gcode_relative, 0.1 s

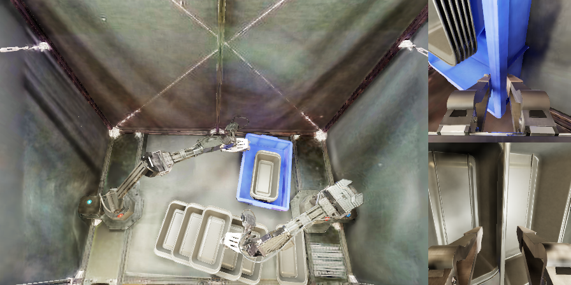R -162 -42 158, 13 50 -86, 20 84 51, 42. L 305 -148 77, 24 -63 -74, 16 77 -61, 16. Camera -237 15 1239, 44 0 -90, 2 -100 1

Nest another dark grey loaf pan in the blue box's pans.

T1 G91 G1 X0.0 Y0.1 Z1.0 A0.0 B0.0 C0.0 S42.2
T2 G91 G1 X0.0 Y0.0 Z0.0 A0.0 B0.0 C0.0 S0.0
